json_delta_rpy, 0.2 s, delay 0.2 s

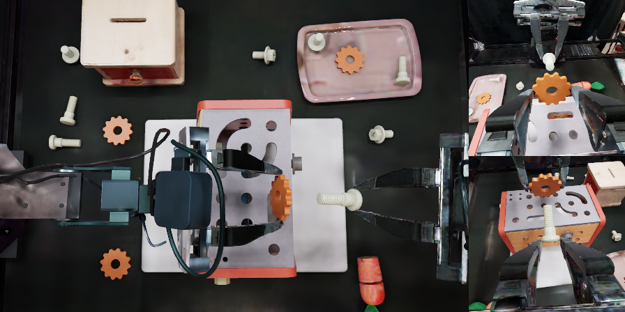R 3 -144 237, 7 85 -52, 100 -6 3, 24. L 7 -36 249, 0 -96 -28, -100 0 0, 49. Camera 1 4 698, 12 1 -99, 0 -100 -1

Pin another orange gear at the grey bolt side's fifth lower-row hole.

{"right": {"position": {"x": -0.3, "y": 4.1, "z": 2.2}, "grip": 0.00}, "left": {"position": {"x": -0.6, "y": -1.7, "z": 0.8}, "rotation": {"roll": -0.4, "pitch": 0.1, "yaw": 0.3}, "grip": 0.10}}
